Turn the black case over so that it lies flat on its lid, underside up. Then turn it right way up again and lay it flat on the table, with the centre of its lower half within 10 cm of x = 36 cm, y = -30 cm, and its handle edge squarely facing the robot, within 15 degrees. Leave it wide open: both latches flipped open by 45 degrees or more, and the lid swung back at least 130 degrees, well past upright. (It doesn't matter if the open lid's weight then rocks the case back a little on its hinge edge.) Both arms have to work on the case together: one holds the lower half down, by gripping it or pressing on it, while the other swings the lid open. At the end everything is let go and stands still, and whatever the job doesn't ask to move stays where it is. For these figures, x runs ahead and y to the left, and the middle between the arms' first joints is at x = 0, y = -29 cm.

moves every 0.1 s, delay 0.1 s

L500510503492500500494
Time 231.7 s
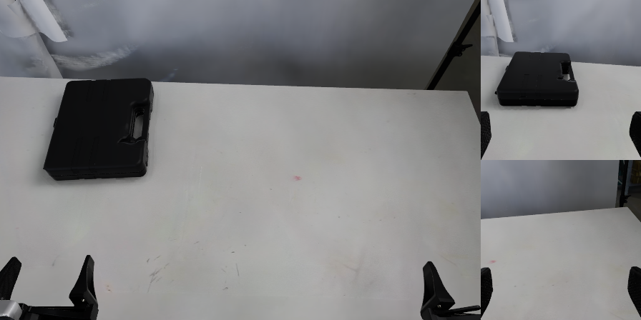C556 R581639295503521598600509495100 L433636299502518598600496499100

L501519506485500500494
L501522508479501499490
L502518509477501499492
L502512513477501499488
L503508516478501499492
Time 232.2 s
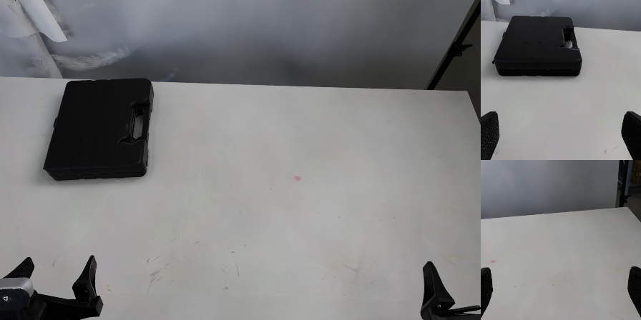C556 R581639295503521598600509495100 L433643301501541591600496500086

L503503523478501499487
L504500529478500499490
L504497537479500499484
L505496541481499499489
L503497537485500499494
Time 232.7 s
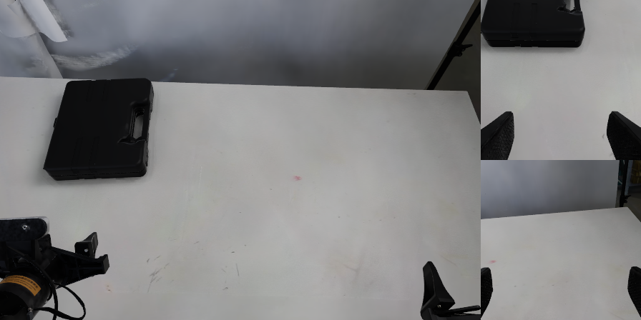C556 R581639295503521598600509495100 L434644312502567574600496501063

L504499538487500500490
L504500539489500500490
L504500542489499500495
L504503543490499500491
L504503543491499500491
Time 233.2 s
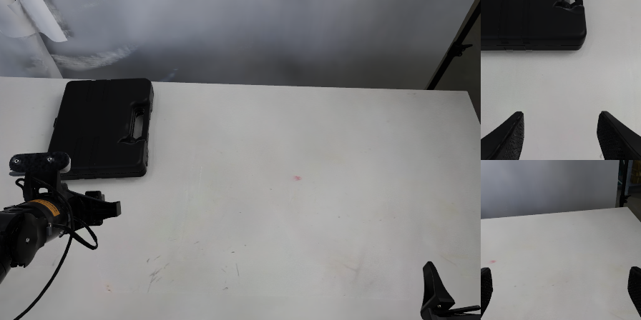C556 R581639295503521598600509495100 L436644329501580561600497502049

L505505543492500500495
L505507543493500501492
L506508543494500501493
L506509542494499501500
L505511541494499500492
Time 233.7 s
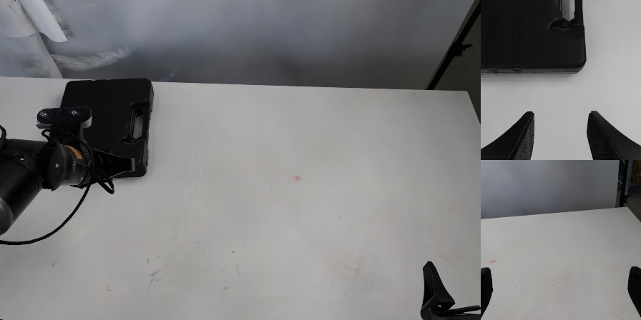C556 R581639295503521598600509495100 L437647347500585552600498503036

L505512541495499500492
L505513540495500500500
L506514540496500500500
L507516540496499501500
L507517540497499501500
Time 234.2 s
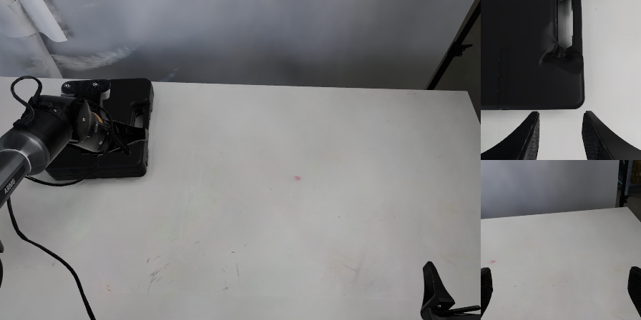C556 R581639295503521598600509495100 L439652364499588547600499503029

L507519539497499500500
L506519538
L506518535497499500500
L506513524
L506512519
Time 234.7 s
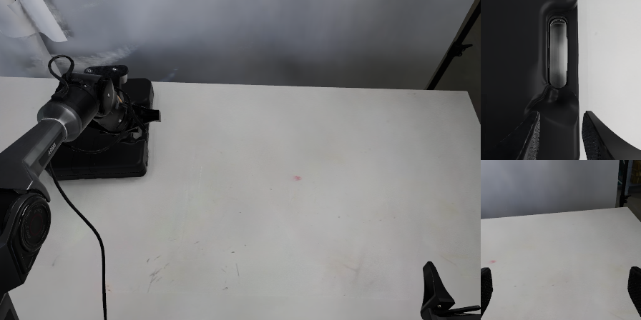C556 R581639295503521598600509495100 L441660380498590544600500505029

L505511516
L504510516
L504509514
L503507511
L503506509
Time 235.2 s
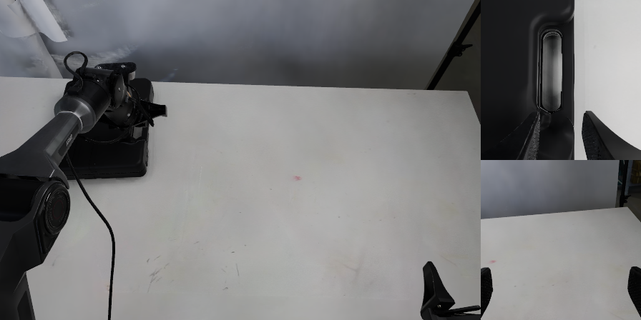C556 R581639295503521598600509495100 L443665386498590543600499505029

L503505508
L503504508
L503504507
L503504507499500501500
L503502504
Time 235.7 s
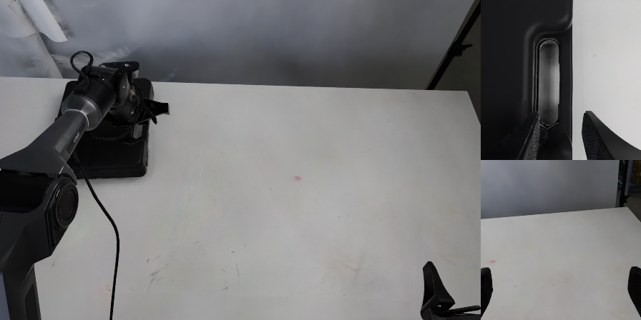C556 R581639295503521598600509495100 L443668390498590543600500505029

L503501502
L502499500
hold
hold
hold
hold
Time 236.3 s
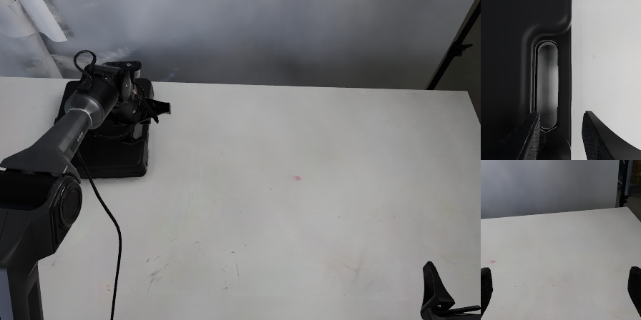C556 R581639295503521598600509495100 L444668390498591542600500505029

hold
hold
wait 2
L500510508
L500519515498499500500
L499517512
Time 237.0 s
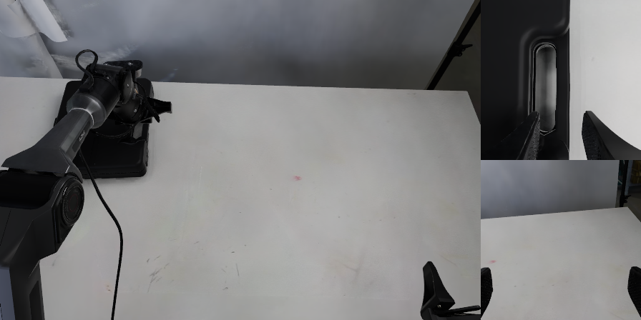C556 R581639295503521598600509495100 L444669392498591542600500505029

L498519510
L498517511498500500495
L498514511499500500495
L497514509
L497512506
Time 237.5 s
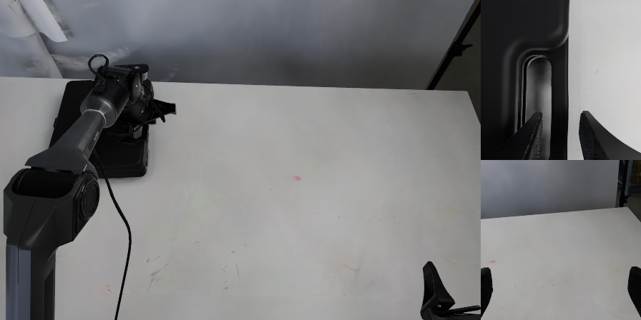C556 R581639295503521598600509495100 L445677397497592540600501506024

L498510506
L498506504
L498506503
L497506503
L497507504
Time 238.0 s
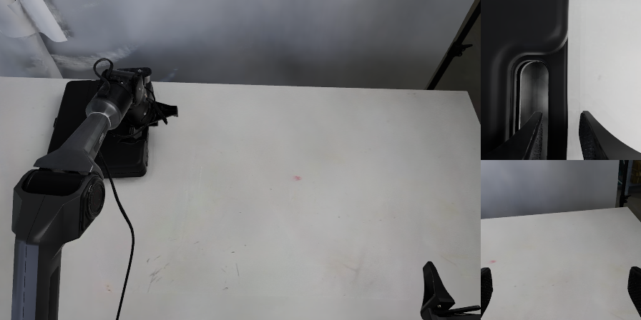C556 R581639295503521598600509495100 L445681398497592539600501506024

L497507505
L498505504
L498502503500500499476
L498500502500500499476
L498499502500500499486
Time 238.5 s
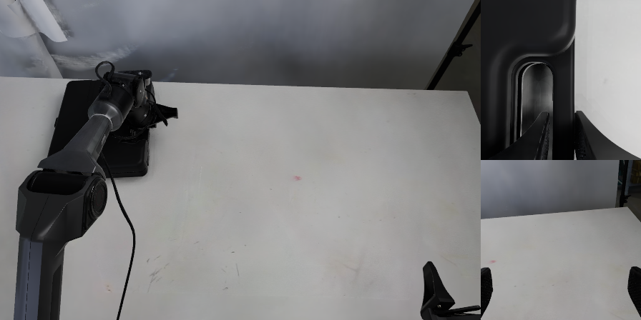C556 R581639295503521598600509495100 L444683399497592539600501506015

L498499501500500500486
L498499501500501500486
hold
hold
hold
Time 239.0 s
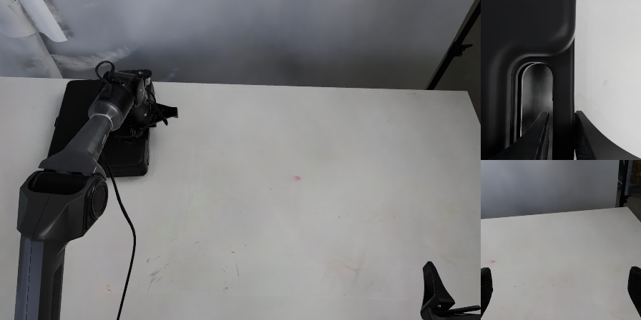C556 R581639295503521598600509495100 L444683400497592538600501506015

hold
hold
hold
hold
hold
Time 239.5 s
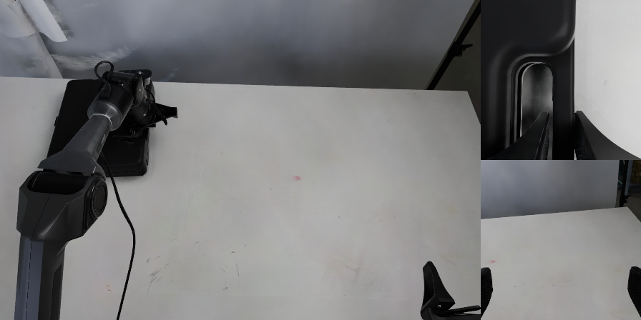C556 R581639295503521598600509495100 L444683400497592538600501505015

L506500496501503500490
L511500493501507500490
L518500487500511500490
L524500484500514500490
L532501479500516500490
L539500476500518500490
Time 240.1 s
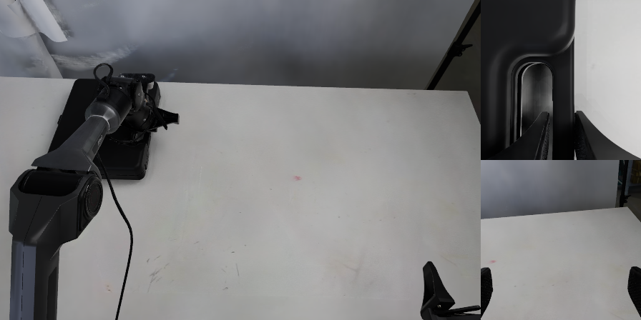C556 R581639295503521598600509495100 L447683396501592539600501495015

L544500473500519499490
L545500471500519499490
L535500478500513499490
L534500477501511499490
L535500475501511499490
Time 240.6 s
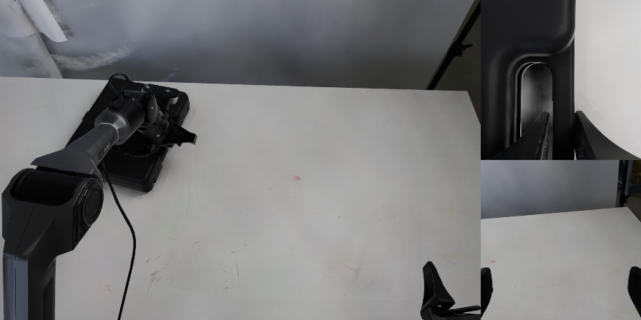C556 R581639295503521598600509495100 L460684386510592537596500472015

L532500477501510499490
R501497505498501505500 L535500475500511499490
R501494509497502510500 L537500472500511499490
R501491510498502511500 L532500474500509499490
R498483515499501513500 L534500472500509499490
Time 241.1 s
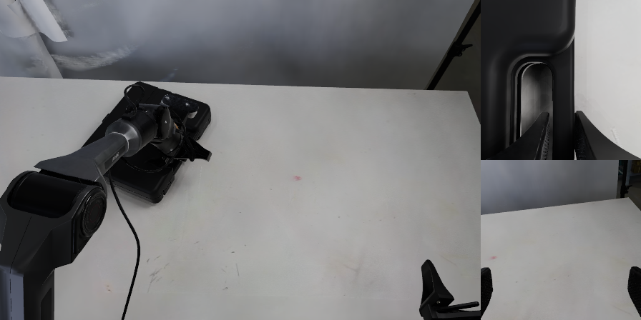C556 R581640296503526597599513494100 L470684377516592535591500458015

R494479520499500516500 L535500470500509499490
R493480519500500515500 L530499474500507499490
R489478524500499517500 L532499472500507499490
R485477530499499519500 L534499469500507499490
R488480525499499515500 L526499476501505499490
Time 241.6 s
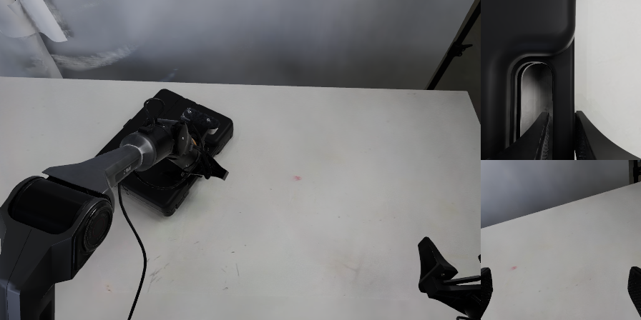C556 R578636303496531595595532493100 L481684367520592532585500448015

R487480527500500515500 L525499477501505499490
R484481531499500516500 L524499478501504499490
R485483529500500515500 L521499481500503499490
R483482532500500515500 L520499482500503499490
R481484534500500516500 L517499484
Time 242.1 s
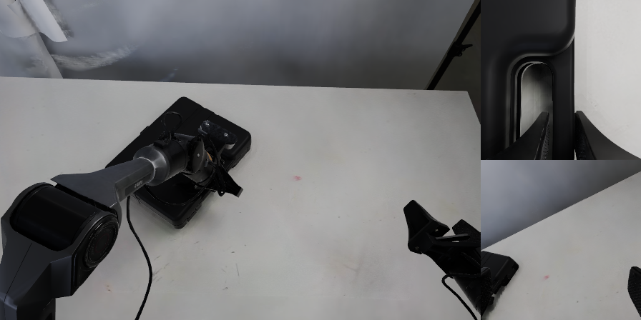C556 R572630314488533594586551493100 L489684359522592531581500441015

R480484536499500516500 L515499484500501499490
R478486537500500516500 L512499488500500499514
R475487537500499515500 L508499492501500499510
R474489536500497514500 L505499495501500499507
R472490535500496513500 L500489493
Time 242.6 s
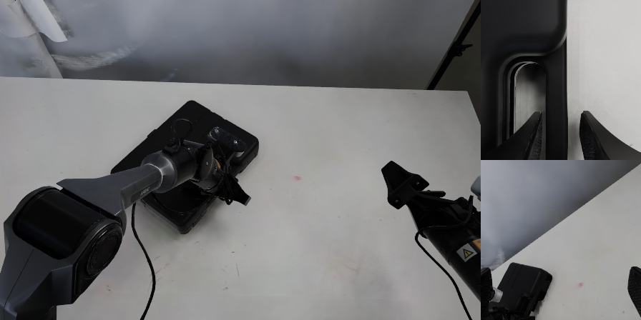C556 R563628327481534592574567490100 L493684355523592530579500439025

R469493534500495513500 L497479490
R466493533501495512500 L495472488
R464496532500495512500 L493471486
R463498531500494512500 L491473485
R462499530499494512500 L489474484
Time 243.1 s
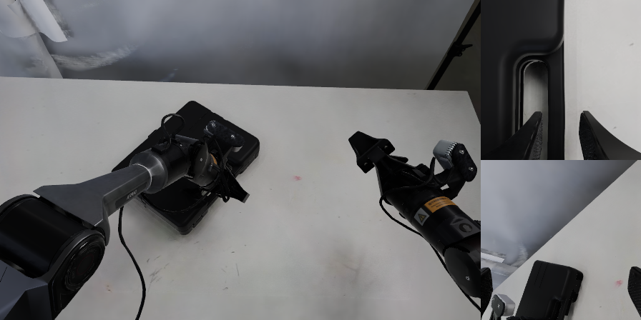C556 R551629341471534589562578490100 L492675353525591532579500438024

R472498521500495509500 L492483487498497500500
R470500519500494508500 L486485485499495500500
R467502519500493509500 L480484483500494500500
R463504520499493510500 L477483481501493500500
R461506519498492510500 L472485479503491499500
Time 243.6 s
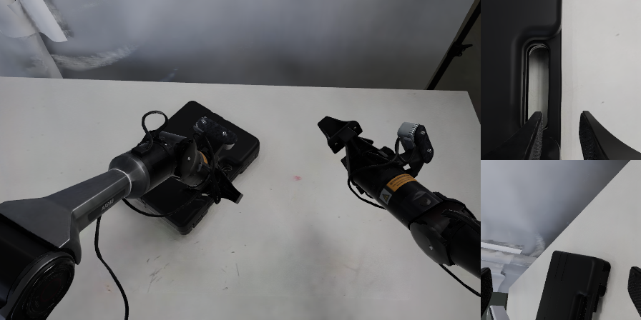C556 R539632349461533586551585491100 L488666347525591533580500440024

R460508518497491510500 L468488476504489498500
R459510517497491510500 L465490475505487497500
R458513514497490510500 L464490476507487497500
R457515511496490510500 L464489477507487497500
R458516510495490510500 L463489477507487497500
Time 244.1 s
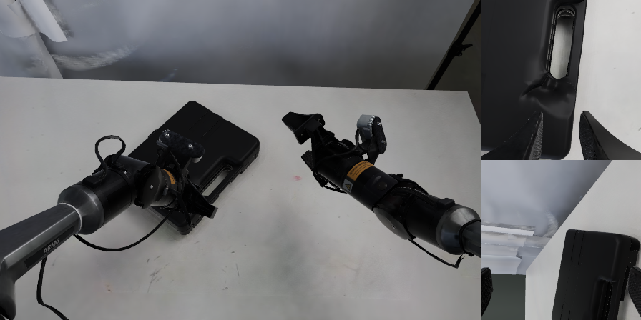C556 R524638356448533579541591489100 L475660337522589540587501450024

R470509507497492507500 L475492485505490498500
R472511505497492506500 L475493484505490497500
R471516504496492506500 L472492481506489497500
R466521505494491507500 L466491477507488497500
R469528502493491506500 L464490476507487497500
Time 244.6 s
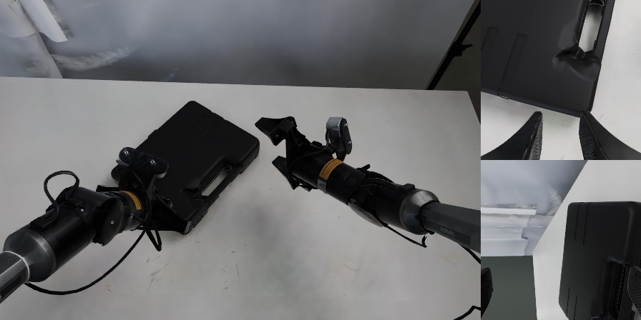C556 R512647359437534570533593485100 L463656329519585550592502462024

R474532501493491504500 L464490476507488497500
R479532499494491503500 L466491477506488497500
R485522499496493502500 L476494484505491497500
R490517498497495501500 L480496486504492498500
R494513498497497501500 L482497487503493498500
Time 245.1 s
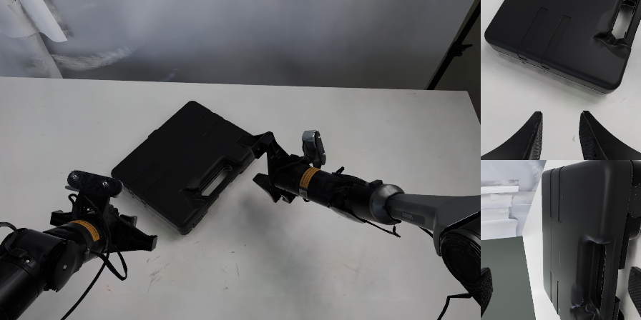C556 R504661358430539560532592478100 L451652321514580559597502475024

R495513498497497500500 L482497487503493498500
R496512498498497500500 L484499488502494498500
R496509498499498500500 L487500489501495498500
R496507499499498500500 L490501490500496498500
R497505499 L492502491500496498500
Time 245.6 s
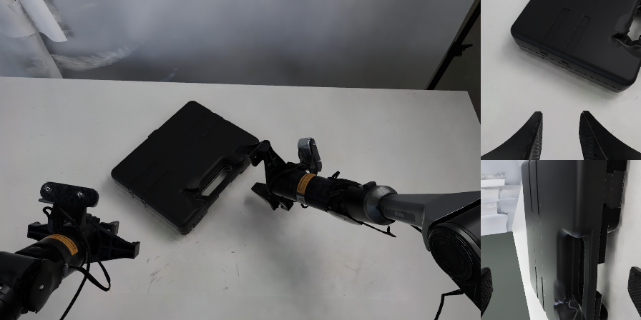C556 R503667357429543556534590474100 L444650318511577563598502481024

R497506499499498500500 L493502491500496498500
R497505499 L493502491500496498500
R496505499 L493502491500496498500
R497502500 L495503493500497498500
R497500500 L497504495499497498500
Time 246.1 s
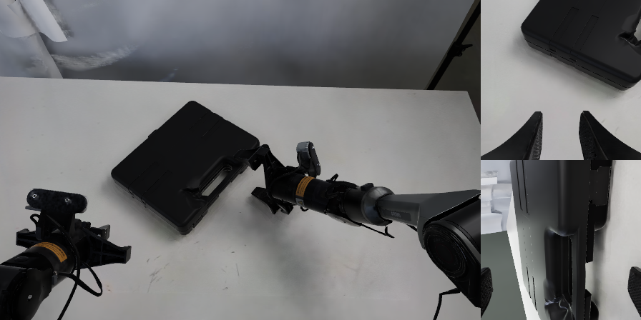C556 R503670356429545555534589472100 L442649316509576565599502484024

R497498500 L499504497499498498500
R497498500 L500504497499498498500
R497498501 L500504497
R497498501 L500504497499498498500
R498498501 L500503498
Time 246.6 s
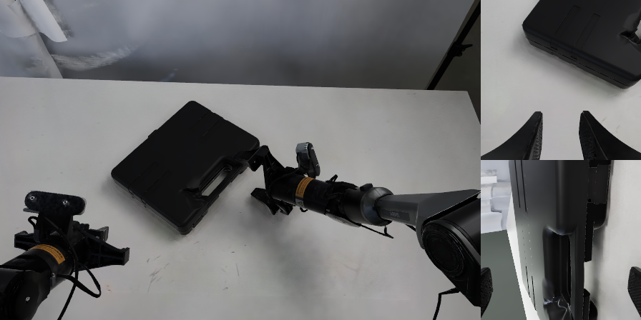C556 R503670356429544554534590472100 L441649315509576564599502484024

R498497501
R498498501
hold
hold
hold
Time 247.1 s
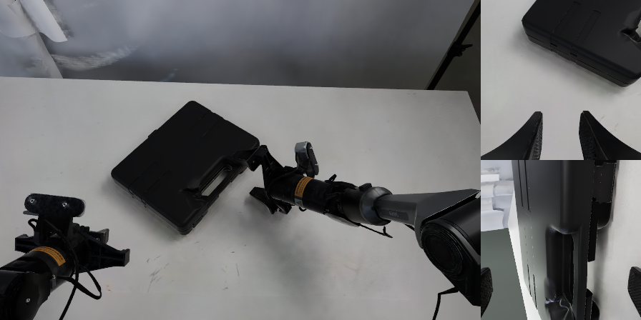C556 R502670356428543554534590473100 L441650314509576564599500485024

hold
R492505506
R484510512
R479514515499501499500
R479516516499503499500
R482513515498503499500
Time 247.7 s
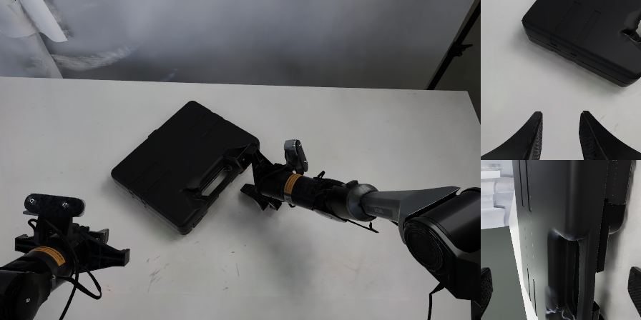C556 R497672359427542554534591475100 L441650314509576564599500485024

R485509515498503499500
R487505514498502499500
R487504513498502499500
R492503508499502500482
R498502504499501500482
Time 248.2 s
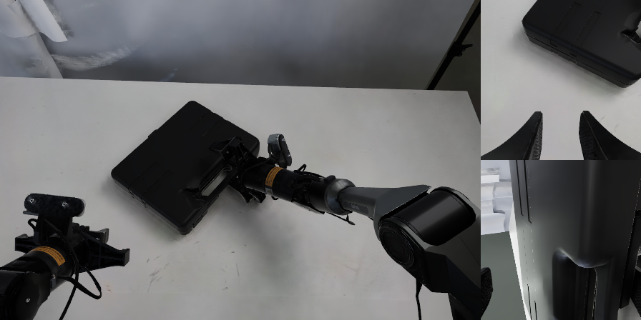C556 R490675365428542555533591474096 L441650315509576564599500485024

R501498500500501501471
R501489501502501503479
R502483501503501504471
R501477501504501506481
R501472501505500507474
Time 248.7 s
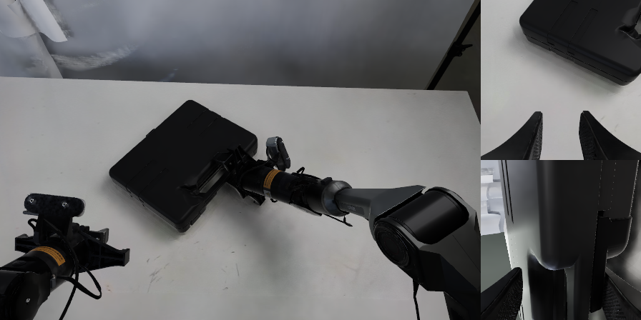C556 R490677365429543555534590474050 L441650315509576564599500485024

R501470501505500507482
R499469502505500507463
R499469503505501507471
R500470504505501507478
R499469504504501506478
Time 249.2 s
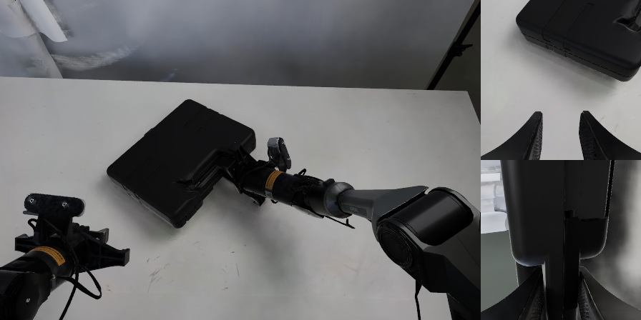C556 R490675364428541556532591475023 L441650315509576564599500485024

R506451501507502506478
R512433498510503506490
R518420495514503506490
R520413496516504506490
R515430500513503507490
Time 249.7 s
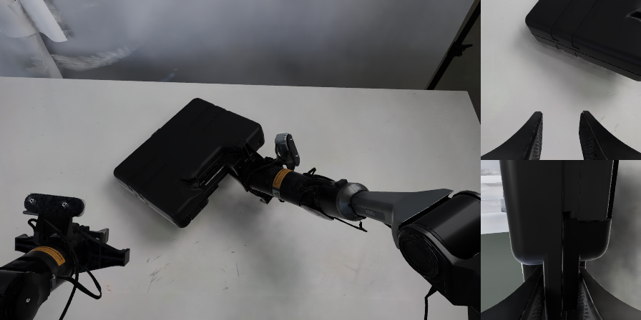C556 R494665361429539559534592480021 L441650315509576564599500485024

R517432499514503505490
R521431495516502504490
R528428490519501500490
R531424488521501499490
R533424487523501498490
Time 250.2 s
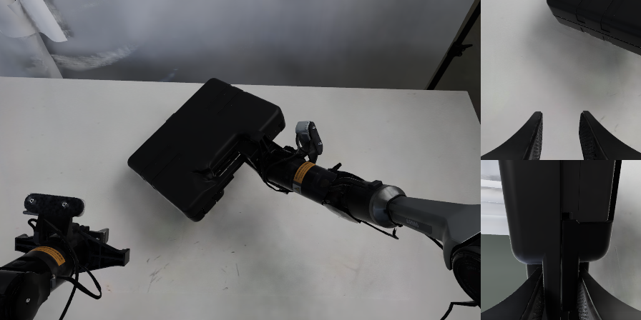C556 R503649357432534565539592492021 L441650315509576564599500485024

R534427485524499496490
R522442489518499499490
R511457494512499502490
R502468498508499505490
R500472499506499505490
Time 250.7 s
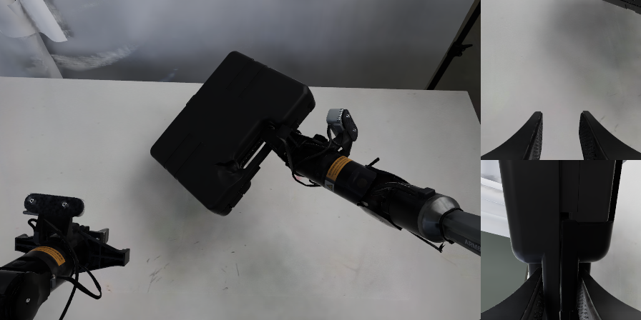C556 R513636354434528570547588508021 L441650315509576564599500485024

R499471499506499505490
R499470499506499506490
R499473500506499506490
R498479501504500505490
R498486501503500504490
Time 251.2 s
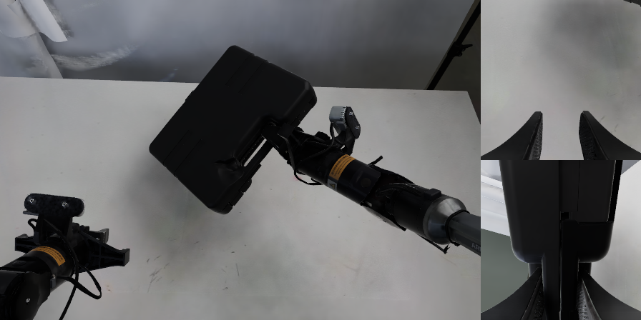C556 R513632353433525570545588512021 L441650315509576564599500485024

R499492501501500503490
R499496501
R500497501
hold
hold
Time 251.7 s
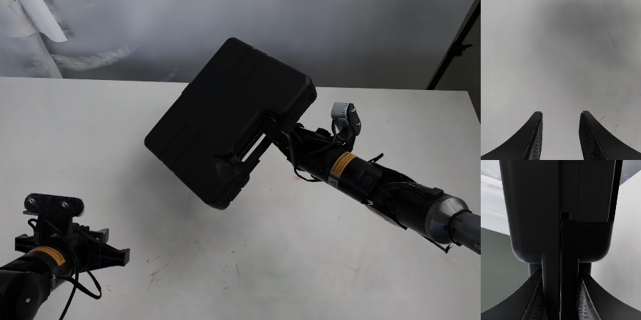C556 R512629353432522570543589513021 L441650315509576564599500485024

hold
R500500500514497487490
R500500500527494473490
R500500500537491462490
R500502500540490459490
R500502500541490458490
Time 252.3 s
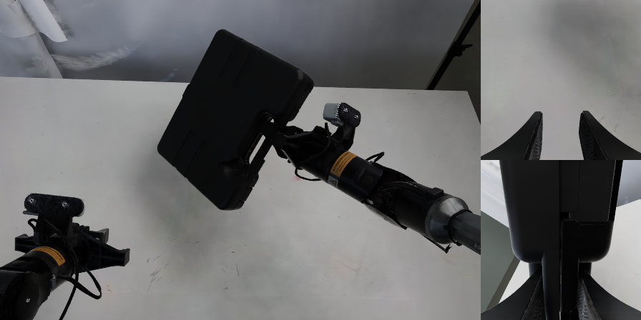C556 R512628353432521571562569539021 L441650315509576564599500485024

R500502500541490457490
R501502500541490457490
R501502501541490457490
R501503501541490457490
R501503501541491456490
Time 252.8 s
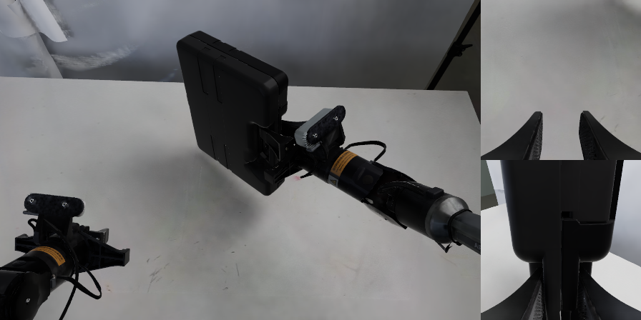C556 R512628353431520570571497570021 L441650315509576564599500485024

R502504500542491456490
R502504500541491456490
R501503500541490457490
R500504499541490457490
R506517496530493463490
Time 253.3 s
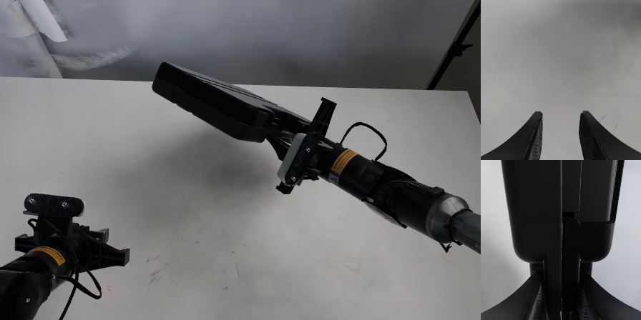C556 R512628353432520570536426556021 L441650315509576564599500485024

R512531493520496470490
R512531493509499481490
R515538492505500483490
R517542492505500483490
R513536493505500486490
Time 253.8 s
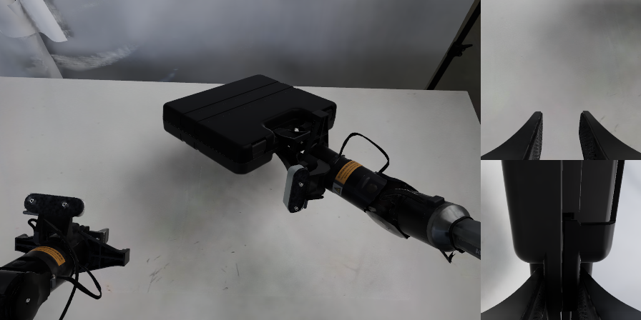C556 R516635351435525572505407537021 L441650315509576564599500485024

R514541492504500485490
R514545491503500484490
R511537492502499487490
R511541492500499488490
R511545492499499488490
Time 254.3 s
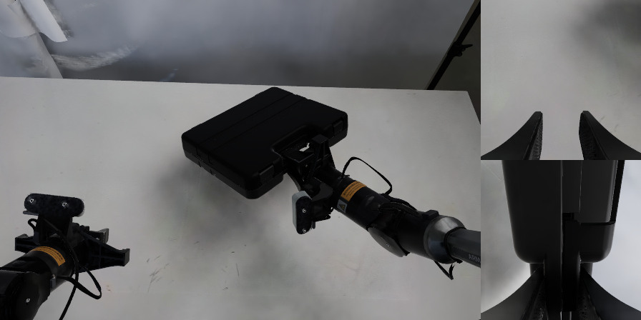C556 R521647349440532573489406532021 L441650315509576564599500485024

R512550491499499488490
R513554490498499487490
R509541491498499490490
R506531492498499494514
R503522493499498496500
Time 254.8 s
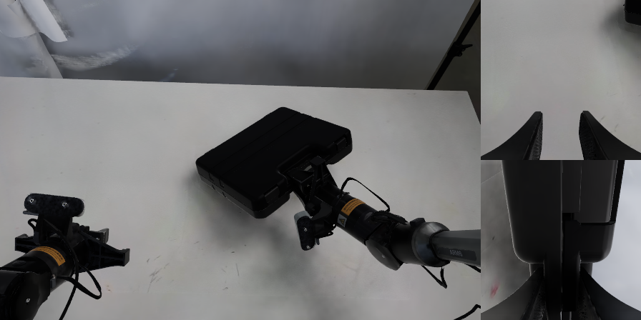C556 R525661347444539573479408532021 L441650315509576564599500485024

R503523493498499498520
R505534490495499496509
R507543488492500494524
R508546486491500493521
R508548485490499493531
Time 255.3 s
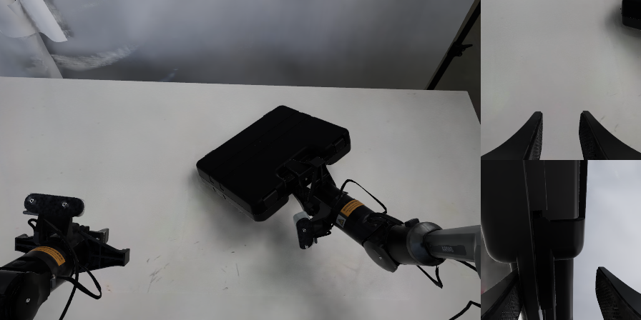C556 R524661349442532575481405526056 L441650315509576564599500485024

R507546485490499493521
R506543485490499493510
R506540485490499493518
R506539485490499493518
R506540484490499493509
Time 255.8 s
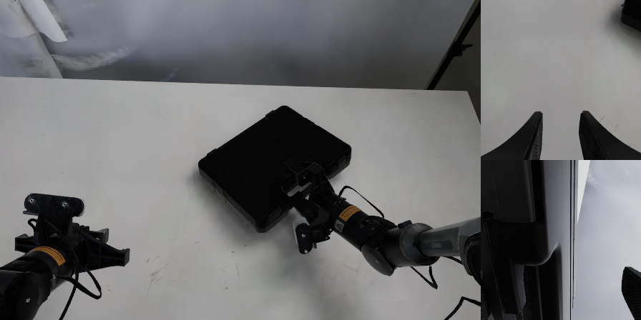C556 R525666348443534575480406528094 L441650315509576564599500485024

R506537484491499494500
R506536484491499494500
R506535484491499494500
R506534484491499494500
R506532484491499494500
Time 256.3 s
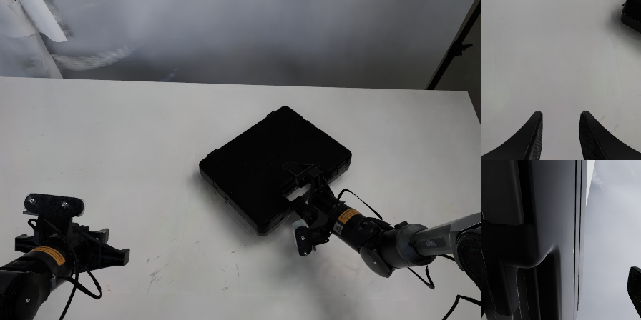C556 R525669348444535575479406528099 L441650315509576564599500485024

R505531484491499494500
R505530484491498494500
R505530484491498494500
R505527485492499495500
R504520489494499496500
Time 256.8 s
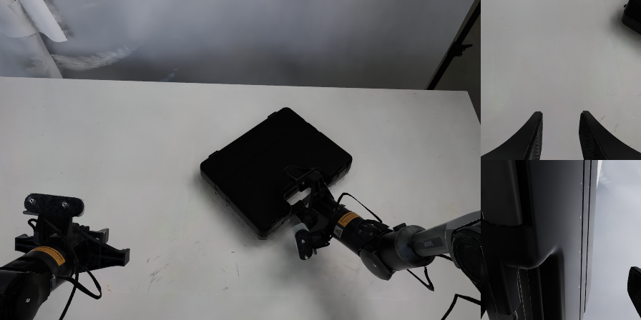C556 R526673347444539574478408531099 L441650315509576564599500485024

R502512493496499497500
R500508496498499498500
R501507496498499498500
R500506496
R500505497
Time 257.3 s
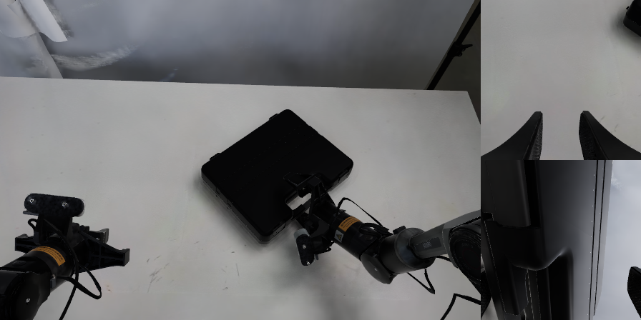C556 R527675345445542572476409534099 L441650315509576564599500485024

R500503499
R500503499
R500502499
R507499491499497500500
R514496483499494500500
R523487488498495499500
R527477497498496499500
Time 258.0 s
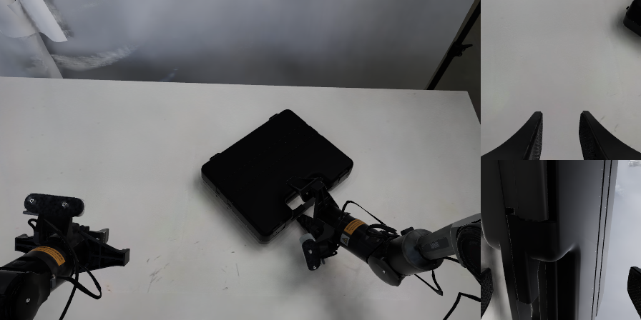C556 R529676342442543569473410534099 L441650315509576564599500485024

R531466514498499499500
R534458525498501499500
R531459534
R528463536500501499500
R521470531
